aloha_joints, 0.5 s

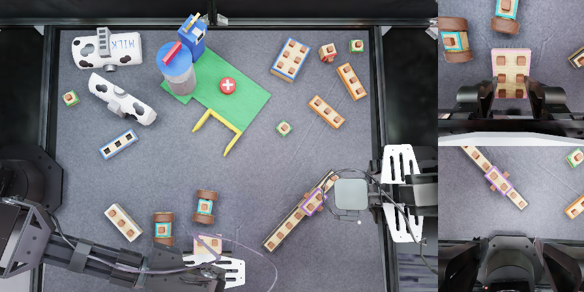R joints 5 -39 36 -2 88 2, -5 -298 210, 1 3 -100, 100 4 1, 52. L joints -19 29 -15 -1 77 71, -156 16 83, -1 2 -100, 1 -100 -2, 45. Camera 2 -9 844, 12 0 -99, 0 -100 0
[-0.340, 0.507, -0.258, -0.010, 1.342, 1.239, 0.83, 0.080, -0.678, 0.627, -0.027, 1.543, 0.031, 0.97]

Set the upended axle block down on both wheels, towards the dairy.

[-0.348, 0.554, -0.206, -0.012, 1.221, 1.234, 0.00, 0.072, -0.691, 0.690, -0.022, 1.520, 0.070, 0.99]
